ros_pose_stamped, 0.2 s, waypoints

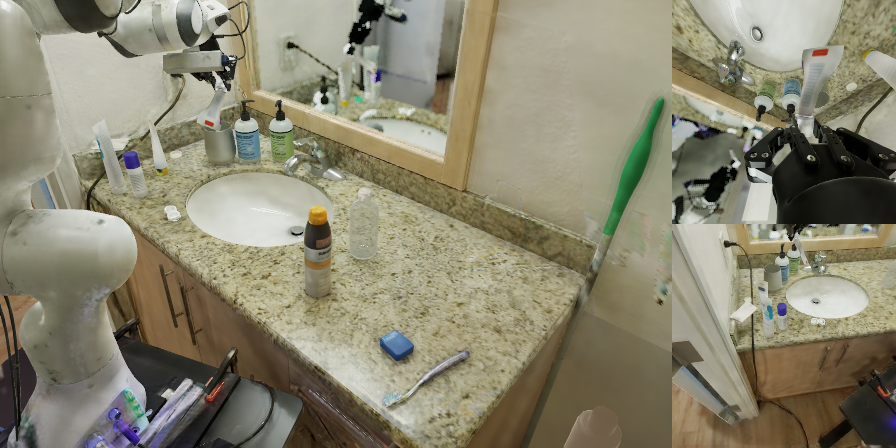R 721 181 253, 50 4 -87, -23 97 -8, 30. Camera -312 -538 650, 77 30 -56, 36 -93 0
pose: {position: {x: 0.7210, y: 0.1806, z: 0.2528}, orientation: {x: -0.121, y: 0.959, z: -0.012, w: 0.257}}
gripper: {position: 0.0302}

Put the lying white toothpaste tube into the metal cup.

pose: {position: {x: 0.7437, y: 0.2150, z: 0.2524}, orientation: {x: -0.117, y: 0.951, z: -0.008, w: 0.286}}
gripper: {position: 0.0003}
